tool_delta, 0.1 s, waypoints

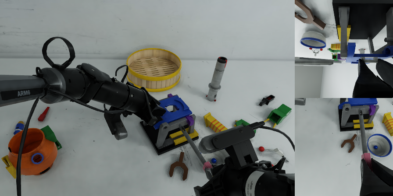R 139 396 215, -21 77 60, 94 -2 35, 12. L 33 400 399, 70 64 33, -43 0 90, 27. Camera 515, 1 67 74, 100 -1 0

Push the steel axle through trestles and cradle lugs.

R495492508501500497488 L499500500500500501489
